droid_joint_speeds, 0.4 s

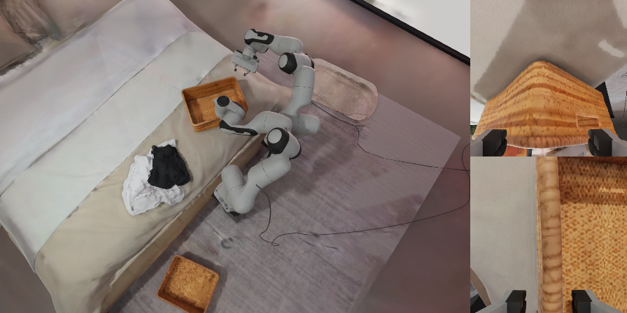R joints -116 -56 -104 -132 -79 131 -5, -424 77 587, -19 9 -98, -85 47 21, 36. L joints 123 56 36 -81 17 90 91, -574 429 595, 17 -86 -48, 98 22 -4, 65. Camera 184 -469 2010, -24 26 -94, 74 67 0

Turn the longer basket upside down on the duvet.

[-0.20, 0.13, 0.40, -0.14, 0.16, -0.21, -0.09, 0.24, 0.00, 0.00, 0.00, 0.00, 0.00, 0.00, 0.00, 0.15]
